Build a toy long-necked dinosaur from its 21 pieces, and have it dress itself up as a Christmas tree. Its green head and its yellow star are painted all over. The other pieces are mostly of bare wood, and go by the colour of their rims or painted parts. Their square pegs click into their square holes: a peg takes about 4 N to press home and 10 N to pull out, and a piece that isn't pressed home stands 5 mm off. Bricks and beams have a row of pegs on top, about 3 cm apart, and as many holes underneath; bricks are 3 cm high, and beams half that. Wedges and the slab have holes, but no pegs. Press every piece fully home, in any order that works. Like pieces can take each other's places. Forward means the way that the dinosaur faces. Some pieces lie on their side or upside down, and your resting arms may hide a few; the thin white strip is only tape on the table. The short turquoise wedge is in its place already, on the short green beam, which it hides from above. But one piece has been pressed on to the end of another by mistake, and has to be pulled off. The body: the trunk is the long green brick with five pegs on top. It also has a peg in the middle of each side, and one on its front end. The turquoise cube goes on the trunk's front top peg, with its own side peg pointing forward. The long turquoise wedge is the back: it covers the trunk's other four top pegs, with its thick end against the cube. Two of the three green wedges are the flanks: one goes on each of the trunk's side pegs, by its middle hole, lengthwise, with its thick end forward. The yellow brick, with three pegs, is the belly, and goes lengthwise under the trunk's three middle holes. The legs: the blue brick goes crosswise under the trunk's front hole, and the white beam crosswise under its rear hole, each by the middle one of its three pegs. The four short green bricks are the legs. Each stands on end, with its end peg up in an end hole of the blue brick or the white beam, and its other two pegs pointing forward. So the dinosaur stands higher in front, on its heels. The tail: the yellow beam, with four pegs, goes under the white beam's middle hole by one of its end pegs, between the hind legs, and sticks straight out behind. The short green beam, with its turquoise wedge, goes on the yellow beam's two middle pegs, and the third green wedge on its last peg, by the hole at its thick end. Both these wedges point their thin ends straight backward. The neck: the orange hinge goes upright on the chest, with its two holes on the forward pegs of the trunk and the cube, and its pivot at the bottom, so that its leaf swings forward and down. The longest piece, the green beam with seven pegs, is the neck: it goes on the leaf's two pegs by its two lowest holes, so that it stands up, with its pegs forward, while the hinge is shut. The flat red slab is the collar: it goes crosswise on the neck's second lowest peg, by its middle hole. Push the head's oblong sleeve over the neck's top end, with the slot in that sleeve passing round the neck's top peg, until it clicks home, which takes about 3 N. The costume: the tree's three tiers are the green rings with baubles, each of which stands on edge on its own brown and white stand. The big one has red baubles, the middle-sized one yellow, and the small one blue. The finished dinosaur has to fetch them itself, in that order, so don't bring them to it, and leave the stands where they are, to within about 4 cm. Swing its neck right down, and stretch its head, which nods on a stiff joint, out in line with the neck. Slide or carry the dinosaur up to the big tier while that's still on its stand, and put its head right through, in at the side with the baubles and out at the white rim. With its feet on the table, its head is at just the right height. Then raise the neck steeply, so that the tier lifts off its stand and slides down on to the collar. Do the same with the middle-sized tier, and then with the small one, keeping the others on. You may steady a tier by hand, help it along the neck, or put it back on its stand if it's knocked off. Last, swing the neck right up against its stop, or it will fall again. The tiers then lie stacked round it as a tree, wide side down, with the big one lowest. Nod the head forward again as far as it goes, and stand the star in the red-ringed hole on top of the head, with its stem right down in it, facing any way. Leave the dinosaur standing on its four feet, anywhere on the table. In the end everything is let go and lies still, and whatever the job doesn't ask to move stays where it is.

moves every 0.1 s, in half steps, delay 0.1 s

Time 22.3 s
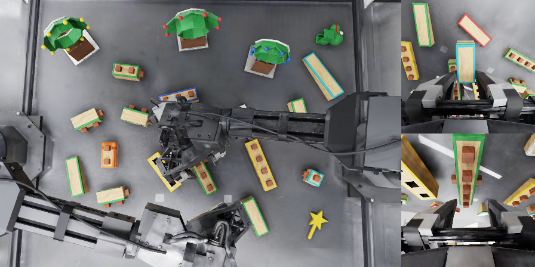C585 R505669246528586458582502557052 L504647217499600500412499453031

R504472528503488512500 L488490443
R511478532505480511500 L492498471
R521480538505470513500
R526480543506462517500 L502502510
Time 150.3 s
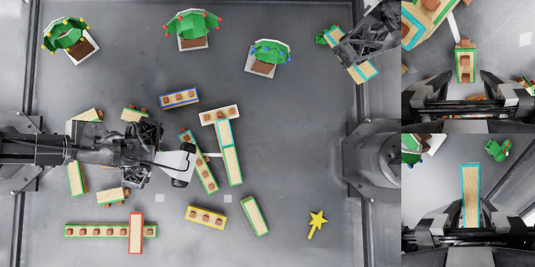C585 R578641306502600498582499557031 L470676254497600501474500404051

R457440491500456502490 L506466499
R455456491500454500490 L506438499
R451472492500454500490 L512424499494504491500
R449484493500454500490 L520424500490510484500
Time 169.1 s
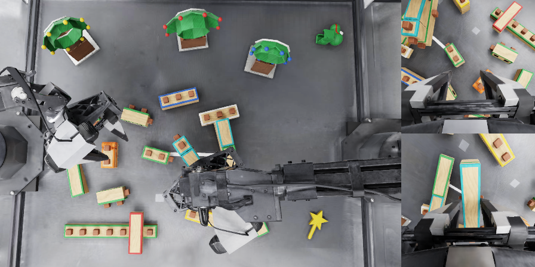C585 R507652238502600502421503439031 L457651255544581460424509435051

R509440447499462504490 L476538448499536488500
R510448443499460504490 L497560449500532490500
R510458443499460504490 L519570455500526492500
R509470455499470504490 L521564467499518496500
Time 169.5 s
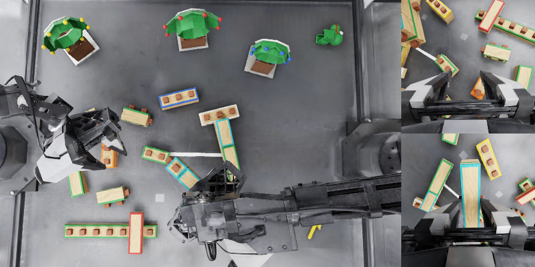C585 R508646230501600502437502422031 L458658248543577453414519452051

R508482463498474502490 L537546471498510500500
R509490465498474502490 L556530475498506502500
R510494463498472502490 L574520474
R508494470497480505490 L555512482
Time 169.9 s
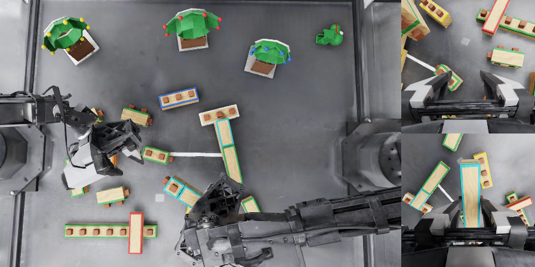C585 R509645225501600502449502414031 L465664245541577451412519456051

R510502469498480502490 L558506483
R514512468498476502490 L568504485
R517518464500472500490 L580504481
R516516470500478500490 L555502482
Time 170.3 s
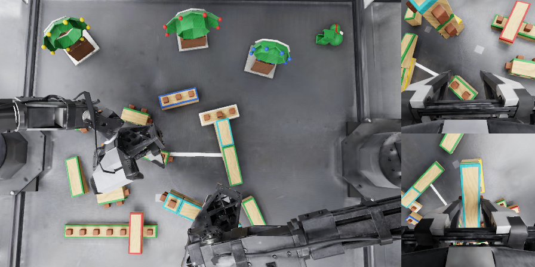C585 R510647219499600501463500407031 L479665242541577451412519456051

R514516479500486500490 L554502484
R511520485500490500490 L557500488
R510522490500490498490 L556502486
R508520492500490498490 L548500485
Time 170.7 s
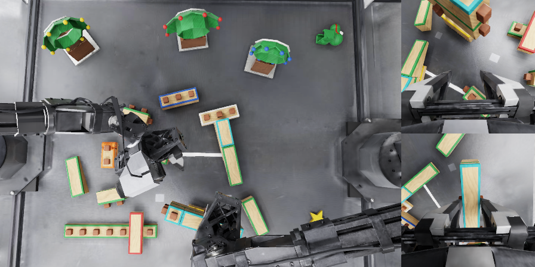C585 R511649216498600500470499405031 L489666241541577451412519456051

R510518490500492498490 L538500488
R510516492 L524498489
R509522494 L512500489
R509526496 L504498491
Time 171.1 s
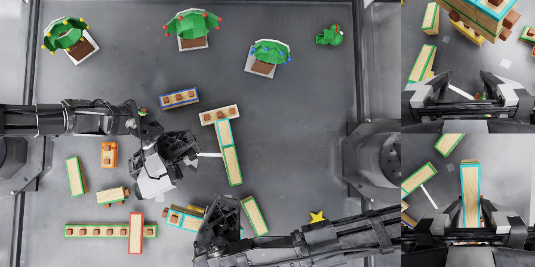C585 R511651215497600500473499404031 L494666241541577451412519456051

R507530496 L500498490
R507530496 L500496492
R509528496 L500496492
R510528498 L500498492
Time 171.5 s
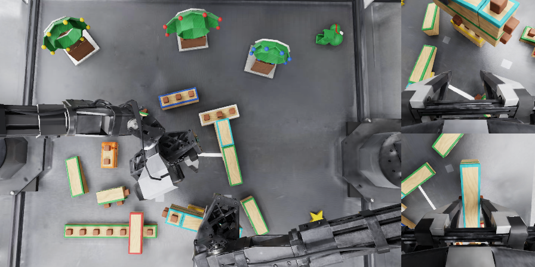C585 R511654215497600499473499404031 L494666240541577451412519457051

R509526496 L501498496
R509520496
R510516498
R510514498
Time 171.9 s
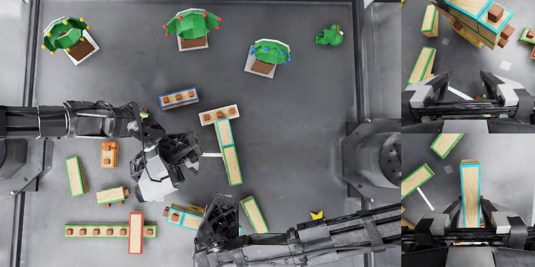C585 R511655215497600499473499404031 L494666239540577451412519457051

R510514498
R506508499
R504506499
R504504499
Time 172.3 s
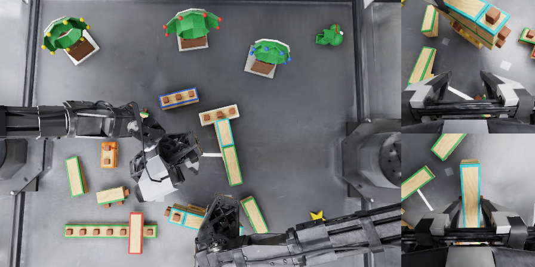C585 R512657215498600500473499404031 L494666240540577451412519457051

hold
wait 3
R498502498
R498504498
R498508498
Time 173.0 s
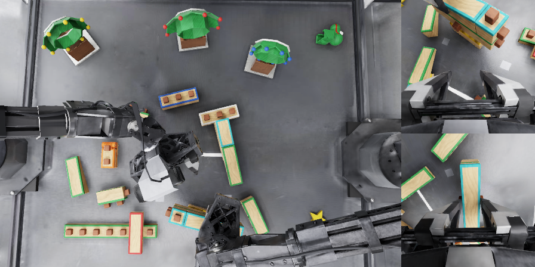C585 R513657215499600500474500404031 L494666239540577451412519457051

R498508500
R500504500
hold
hold
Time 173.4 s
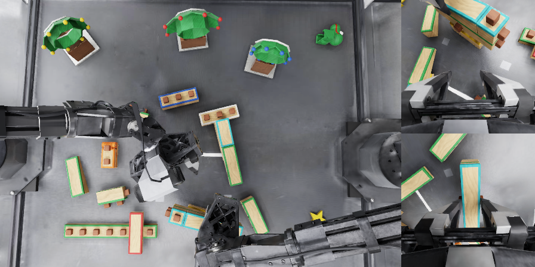C585 R512658215499600500474499404031 L494666239540577451412519457051

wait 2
R500506502
R500508502502500502490
R502508502
hold
R498502500
R496500499
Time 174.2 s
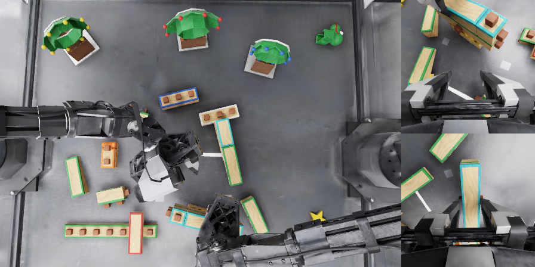C585 R513659215498600500474500403031 L494666239540577451412519457051

R495500497
R497498495498500500490
R499498494
R503498495498502498490
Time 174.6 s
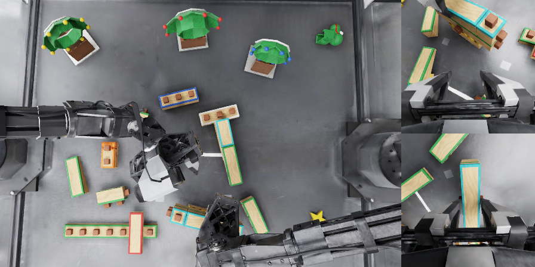C585 R513660215499600500474500403031 L494666239540577451412519457051

R504498499500500498490
R503498503502500498490
R500498502
R496500501500502502490
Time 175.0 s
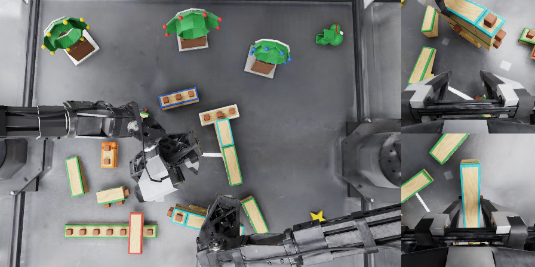C585 R514660215500600500474500403031 L494666239540577451412519457051

R496508501500502502490
R500514502502500500490
R502518502
R507526503501502496490
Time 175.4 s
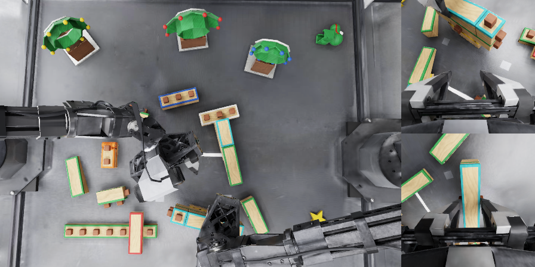C585 R513660215499600501474501403031 L494666239540577451412519457051

R509530504501502494490
R511536504502502491490
R511542504502500491490
R511538506502502491490
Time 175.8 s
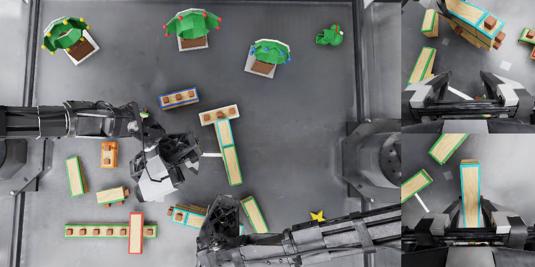C585 R513661215499600501474501403031 L494666239540577451412519457051

R516540507502502491490
R500500500500500500490
hold
R502504502
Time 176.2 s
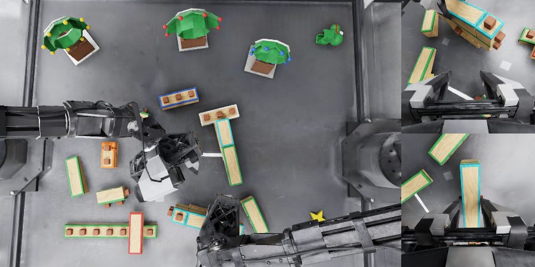C585 R513662215499600501474501403031 L494666239540577451412519457051

R502502502
R502502502
R502498502
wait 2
R500494502
R498490500
R496490501
R494490499
R494492499
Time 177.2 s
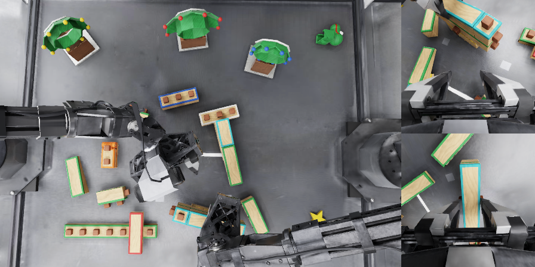C585 R514661215501600502474502403031 L494666239540577451412519457051

R491492498
R491492498
R494494499
R496496499
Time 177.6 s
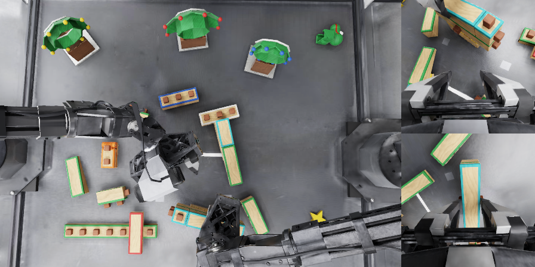C585 R514661215501600501474501403031 L494666239540577451412519457051

R498498500
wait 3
R502506502
R507516503
R509520504501500496490
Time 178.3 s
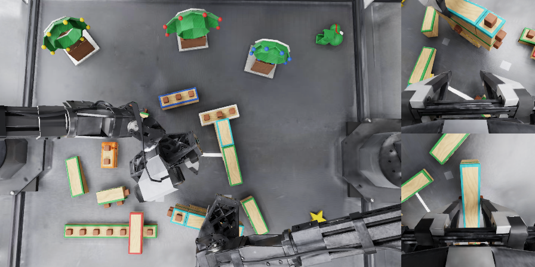C585 R513661215500600501474501403031 L494666239540577451412519457051

R514524507503500493490
R515524505503500493490
R517528504503500493490
R522534507504500489490
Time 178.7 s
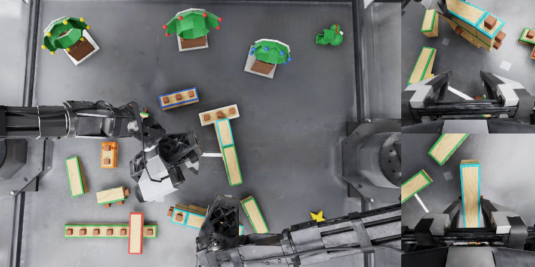C585 R513662215500600501474501403031 L494666239540577451412519457051

R523540509504502489490
R527546511505502487490
R526546509505500487490
R529552510505500485490
R533558511506502482490
R537564512506502480490
R539566512506502480490
R542574515507502478490
R500500500500500500490
hold
R505506503
R504508501
R502504502
R502500500
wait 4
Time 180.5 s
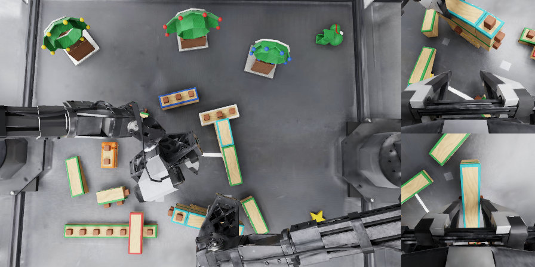C585 R513661215501600501474501403031 L494666239540577451412519457051

hold
R500502502500500500515 L503482524
R500502500500500500515 L506464548
R500502502500502500512 L508454564
R484500503500500502500 L510448574
R467496507 L508446572
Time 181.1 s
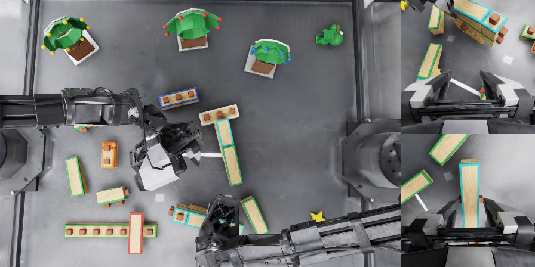C585 R513661214500600501474501403044 L495660247539577450411518457051

R459494511498500502500 L507448568
R459498517 L506452564
R465506518 L507456558
R472506514 L505460550
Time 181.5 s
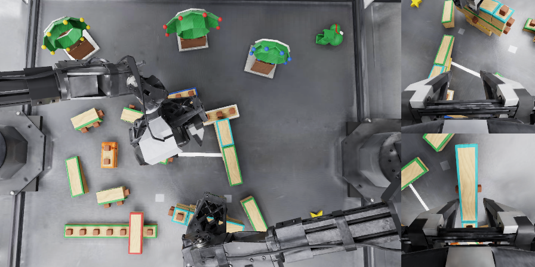C585 R507661216499600500474500403044 L496653256539577450411518458051

R476504511 L505466542
R481502508498500502500 L504472536
R487500507 L504480526
R487504507 L500490516
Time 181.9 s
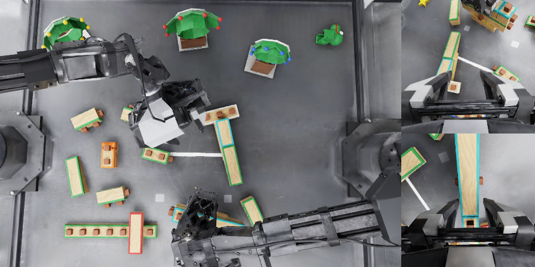C585 R503662217499600500474500403044 L497648263540577450411518458051

R483504508 L500496510
R481506508 L500496508
R484504510 L500496508
R484504510 L500496508
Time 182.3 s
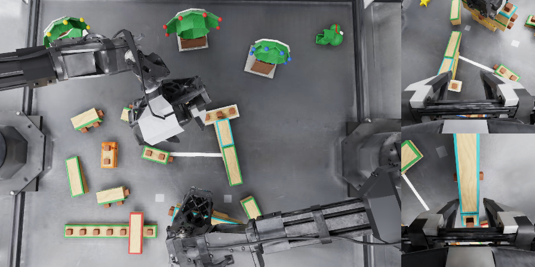C585 R500663218498600500474499403044 L497648263540577450411518458051

R484502510 L499498506
R490500508 L499498504
R495500505
R499498504
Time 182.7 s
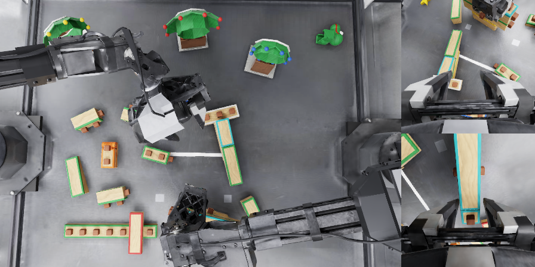C585 R498664219498600500474499403044 L497648264540577451411518457051

hold
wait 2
R500498502500498500460
R500498502500500500460
R498498502500500502470
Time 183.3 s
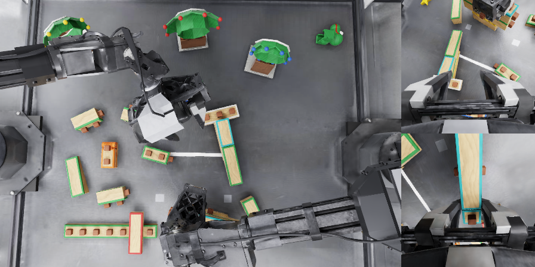C585 R498664219499600500474499403031 L497647264540577451411519457051

R500498502500500500470
R500498500500500500470
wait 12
R500474500 L480504523500488500500
R500452502 L460508543500476502500
R502452502 L456512544500476502500
R498452517498508502490 L451518548501472504500
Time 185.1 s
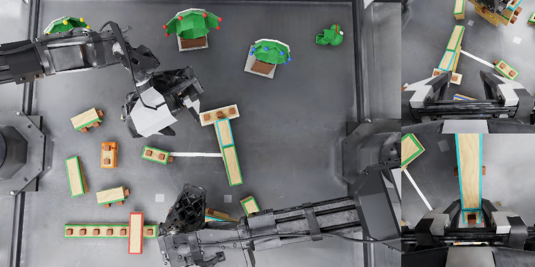C585 R498661219501600500474500403031 L493647270545577456416520449051

R494448530499516504490 L444520545499470504500
R493454532499516504490 L453518537499476504500
R492462547499524504490 L450520542499474506500
R493466561499530504490 L444524545499470506500
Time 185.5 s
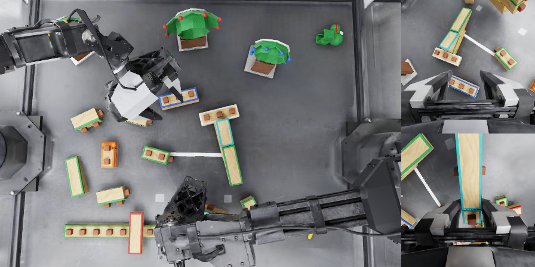C585 R497656224501600500467500406031 L486648277551578463424520438051

R495470552499526504490 L453522539499474504500
R497474560499528504490 L450524542499474506500
R500480566499532504490 L444526545497470507500
R504482554500528502490 L451522539499474504500
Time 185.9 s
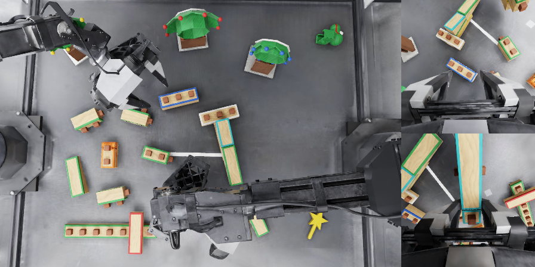C585 R496654234499600500451500413031 L479649285555579472435520427051

R501486561500530502490 L448526542499474506500
R502488567500534502490 L444526543497470507500
R502488555498528502490 L451526537497474507500
R502488563498530502490 L448526542499474506500
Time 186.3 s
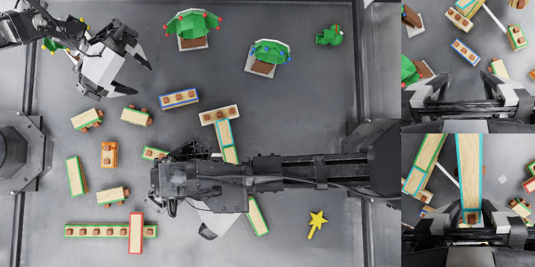C585 R495653245499600501435500424031 L471651294558580483448520417051

R500488566498534502490 L442528543499472506500
R499490553500528502490 L449528538497476507500
R497488560500530502490 L469524517497486505500
R492486565501534504490 L485520499497496505500
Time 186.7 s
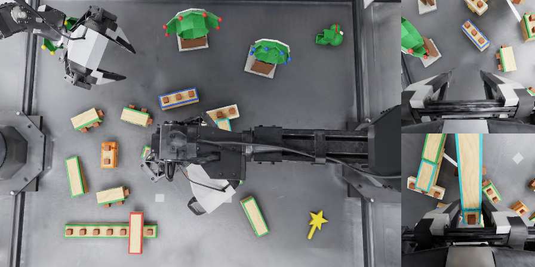C585 R495653256499600501422500437031 L463652302559580493462520410051

R493492551498526502490 L492518492
R493498561498528502490 L494520489495500505500
R493506569500534500490 L494520489495502505500
R493508553500528500490 L494520489495502505500
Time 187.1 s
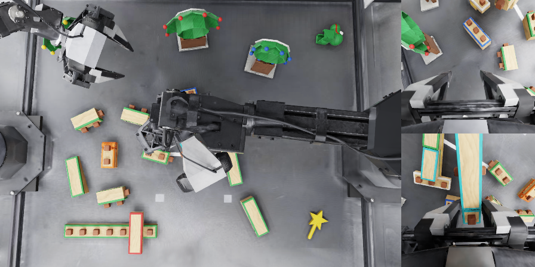C585 R493651268497600501411498455031 L462652302559580494463520409051

R497512554500526498490 L496516491
R497512550498524500490 L496516493
R497512535498520500490 L499508496
R497518533498518500490 L500506498
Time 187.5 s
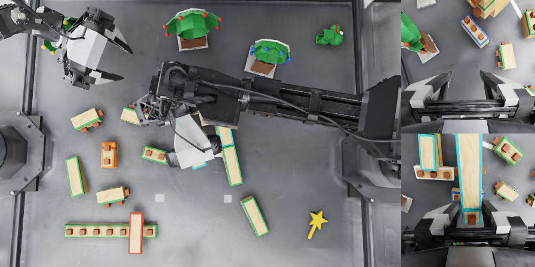C585 R493652277498600502405499468031 L462654302558581493462518409051

R496518528500514500490
R496520521500512500490
R497522513500508500490
R498522509
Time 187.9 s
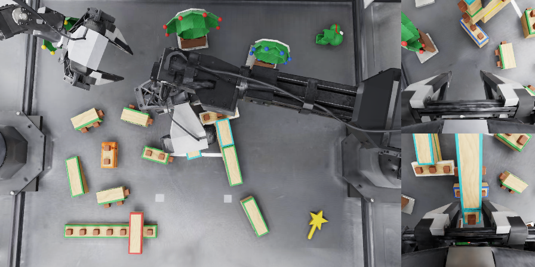C585 R493654281498600502403498475031 L462654301558581492462518409051

R498524502
R500526500
R504530499
R504530499
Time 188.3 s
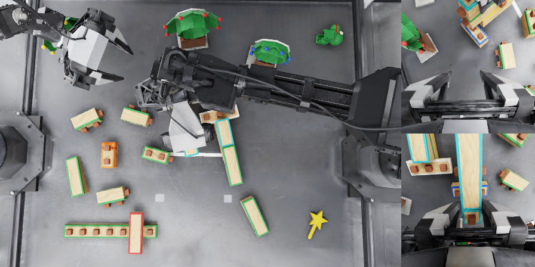C585 R492656282497600503403497475031 L462654301558581492462518409051

R504528499
R506520499
R505514497
R506514499
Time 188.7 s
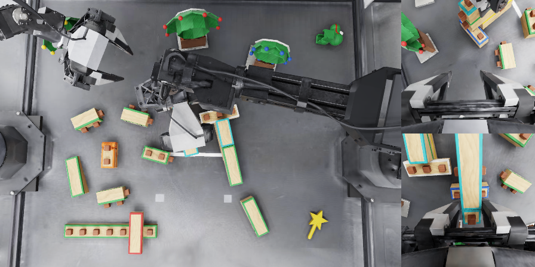C585 R492658282497600503403497475031 L462654301558581492462518409051

R505512497
R505512497
R503510497
R502506498
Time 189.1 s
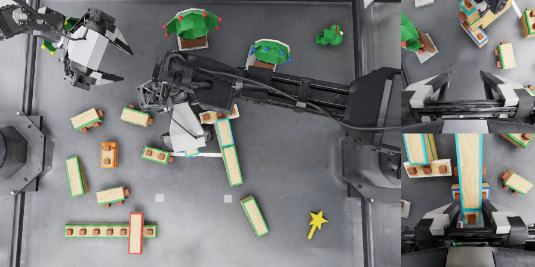C585 R492659282498600502403498476031 L462654301558581492462518409051

R502506500
hold
hold
hold
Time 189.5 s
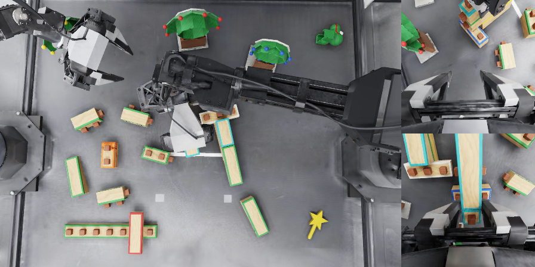C585 R492660282498600502403499476031 L462654301558581492462518409051

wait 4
R497502505
R492502512
R494502511
R492498510
R493500508
R493496504
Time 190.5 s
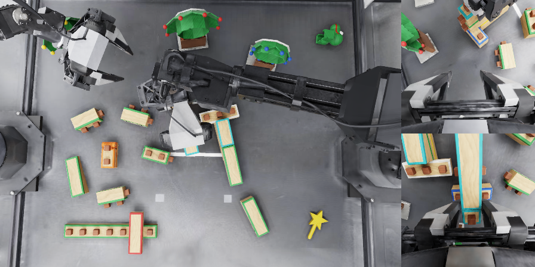C585 R492661283499600502403499477031 L462654301558581492462518409051

R494496501
R495498503
R495496503
R495496503
R497496503
R498496500
hold
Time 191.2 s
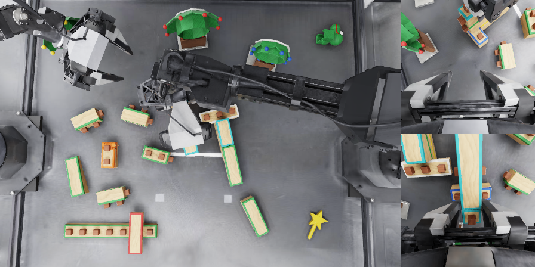C585 R492661283498600502403499476031 L462654301558581492462518409051

R498504500
R498506500
R496504501
R498504500
R498500498498500500490
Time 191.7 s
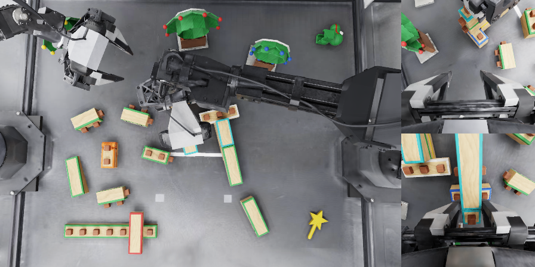C585 R492662283498600502403499476031 L462654301558581492462518409051

R499502496
R503500497498500498490
R505500497
R508502500499500496490
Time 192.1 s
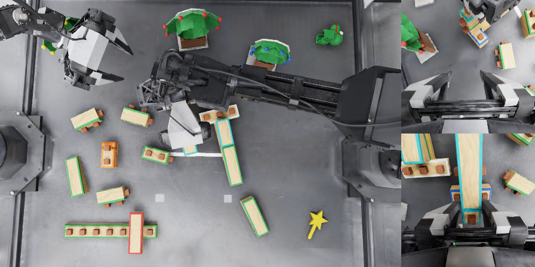C585 R491662283498600501403498476031 L462654301558581492462518409051

R507502505501500496490
R505504505
R499504506502500500490
R498504502
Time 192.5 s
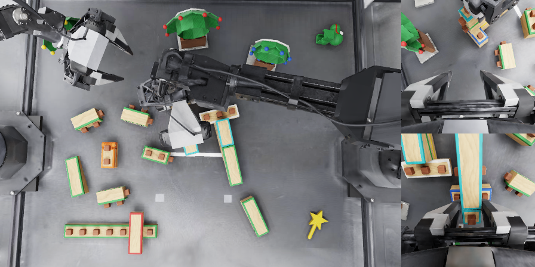C585 R492662283500600501403500476031 L462654301558581492462518409051

R500504498
R502510500
R503514497500500498490
R507520496
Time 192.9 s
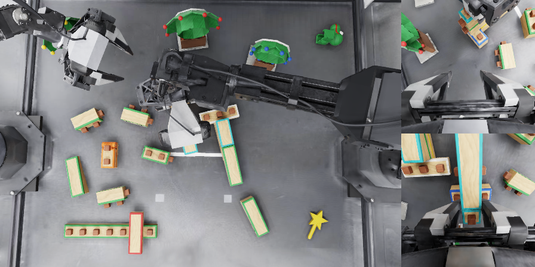C585 R491662283498600502403499476031 L462654301558581492462518409051

R509524496
R511526495499500494490
R513528495496500493490
R513532495496500493490
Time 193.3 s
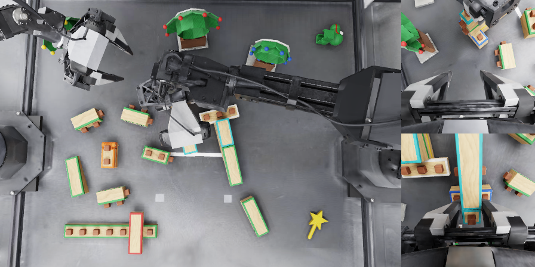C585 R491664283498600501403499476031 L462654301558581492462518409051

R515532495498500492490
R517536492498500490490
R519540492498500490490
R521544491497500488490
R500500500500500500490
R500500500
R504506499
R504508499
R502500500
R500496500
R500496500
R500496500
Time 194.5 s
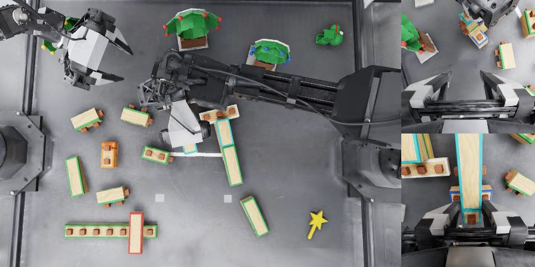C585 R491664283498600501403498476031 L462654301558581492462518409051

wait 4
R498498500500500500515
R498496498500500502515
R500498500500500502512
hold
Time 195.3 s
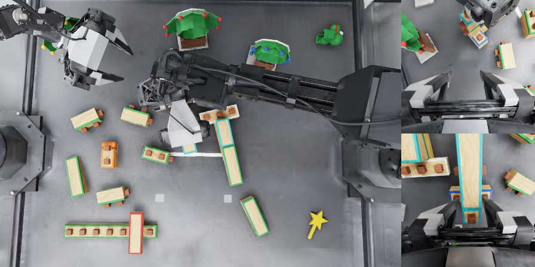C585 R491664284498600501403498476044 L462654301558581492462518409051

hold
hold
hold
R505494487508500500500
